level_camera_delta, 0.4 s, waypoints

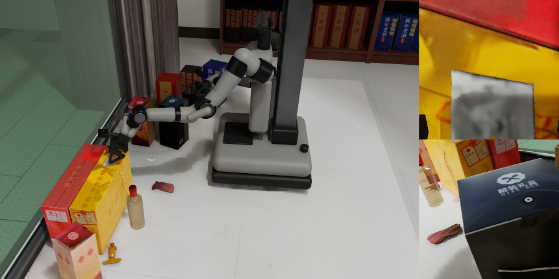R -100 1101 2067, -66 7 -74, -72 21 66, 90. L -435 1099 1474, -58 81 -11, -18 0 98, 74. Base. Camera 1379, 0 56 83, 100 0 0

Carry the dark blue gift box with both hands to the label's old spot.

R500500500500500498500 L500485505500500498501 B500500500
